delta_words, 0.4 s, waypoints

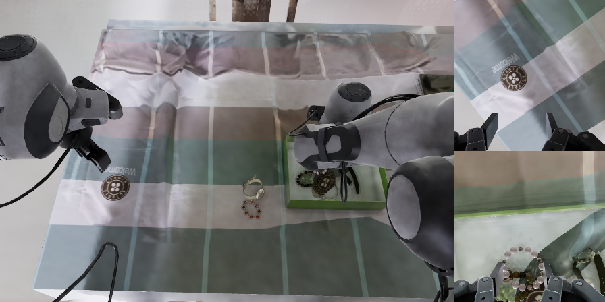R 274 933 466, 2 100 0, 100 -2 -10, 52. L -305 708 365, 0 100 0, 80 0 -60, 63. Camera 964, 0 88 48, 100 0 0

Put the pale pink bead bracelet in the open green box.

R left 2 down 1 away 2 cw 1 tipleft 1 open 14 L close 1
